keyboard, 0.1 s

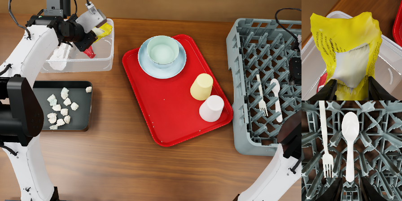R 438 659 354, 2 100 6, 100 -2 -6, 21. L -205 675 546, 29 79 54, 63 27 -73, 32. Camera 817, 0 91 41, 100 0 0

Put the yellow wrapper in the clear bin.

R> x1 L> a9 f7 w4 e4 l1 x4
